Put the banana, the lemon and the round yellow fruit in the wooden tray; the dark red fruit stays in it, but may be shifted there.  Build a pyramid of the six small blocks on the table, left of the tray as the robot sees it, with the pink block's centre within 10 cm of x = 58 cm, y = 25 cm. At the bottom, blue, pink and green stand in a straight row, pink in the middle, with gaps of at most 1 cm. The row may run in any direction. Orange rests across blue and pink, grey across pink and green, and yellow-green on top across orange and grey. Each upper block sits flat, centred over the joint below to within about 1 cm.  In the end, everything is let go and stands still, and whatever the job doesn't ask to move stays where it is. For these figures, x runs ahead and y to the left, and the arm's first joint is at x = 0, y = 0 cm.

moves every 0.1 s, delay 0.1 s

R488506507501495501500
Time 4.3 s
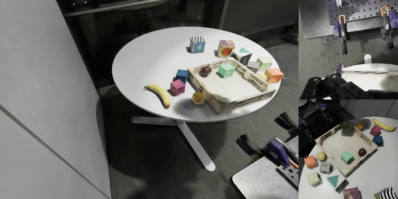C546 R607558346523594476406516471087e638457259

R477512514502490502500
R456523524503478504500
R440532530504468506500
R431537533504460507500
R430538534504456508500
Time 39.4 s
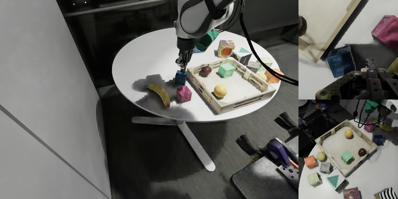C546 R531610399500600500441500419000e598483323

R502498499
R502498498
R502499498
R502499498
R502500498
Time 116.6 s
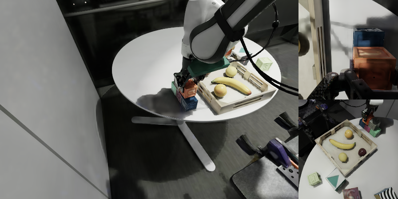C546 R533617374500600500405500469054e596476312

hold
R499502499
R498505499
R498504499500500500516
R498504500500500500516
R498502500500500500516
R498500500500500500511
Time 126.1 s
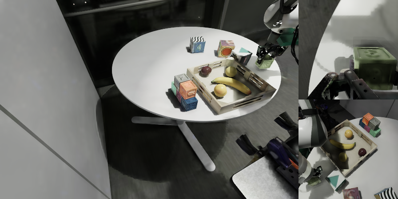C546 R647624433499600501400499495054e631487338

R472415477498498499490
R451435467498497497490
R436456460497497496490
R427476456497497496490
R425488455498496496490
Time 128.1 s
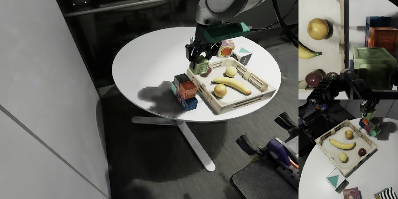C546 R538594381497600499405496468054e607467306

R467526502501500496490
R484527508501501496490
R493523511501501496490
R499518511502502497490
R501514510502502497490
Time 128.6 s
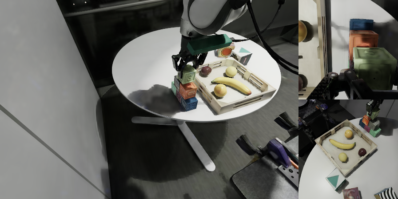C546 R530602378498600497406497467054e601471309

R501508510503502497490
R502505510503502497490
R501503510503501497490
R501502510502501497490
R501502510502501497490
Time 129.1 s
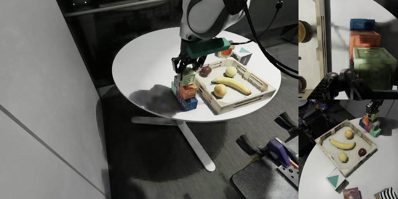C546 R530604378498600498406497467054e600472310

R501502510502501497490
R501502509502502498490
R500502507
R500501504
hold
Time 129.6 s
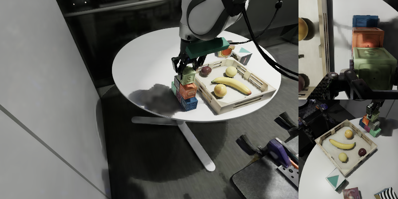C546 R531604381500600500405500469054e600473311

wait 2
R500499498
R500499498
R500499498
R501499498
hold
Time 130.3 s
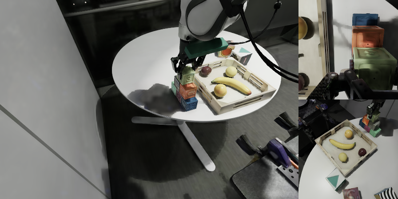C546 R531604381500600500405500469054e599473311

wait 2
R500501499
R500502499
R500502499500500500516
R500502499500500500516
R500502499500500500516
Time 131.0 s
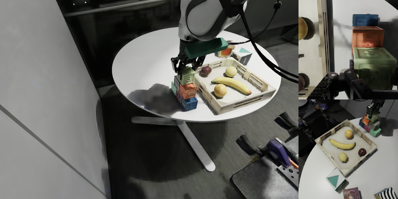C546 R531604381500600500405500469059e599473311

R500502499500500500511
R500502499
R500502499
R500502500
R501502500
R501502500
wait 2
R501492499500500500515
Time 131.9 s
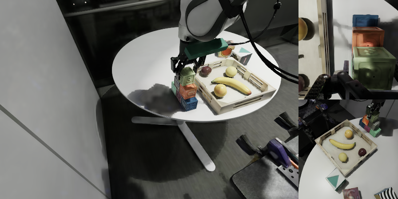C546 R531605380501600500405500469070e599473311

R502482498500500500515
R502463498500500500514
R502445498
R501435499
R500434500
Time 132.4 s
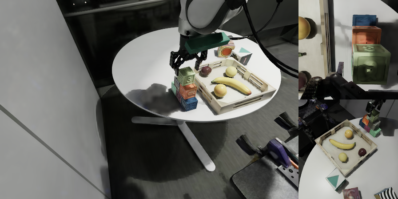C546 R531596381501600500405501469085e601471308

R501453499
R501473499
R501489498
R501497499
R501498499
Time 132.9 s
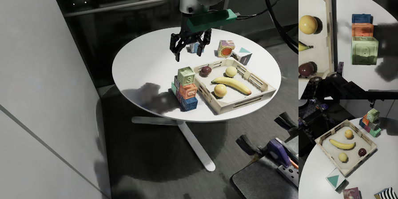C546 R530584381501600500405501469085e605467304

R501498499
R501498499
R500498499
R500498500
R500498500
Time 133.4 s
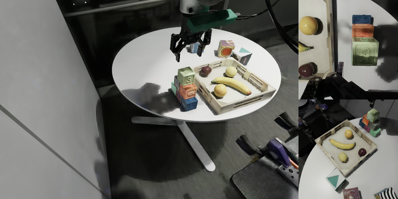C546 R531584381501600500405501469085e605467304

R500498500
R500498500
R500498500
hold
hold
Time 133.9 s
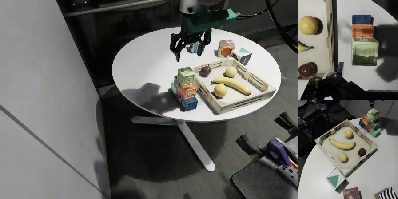C546 R531584381501600500405501469085e605467304

hold
hold
hold
hold
hold
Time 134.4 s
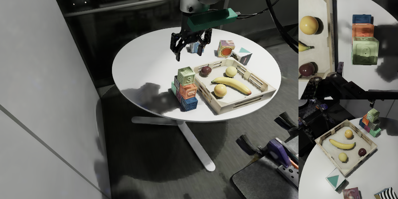C546 R531584381501600500405501469085e606467304

done
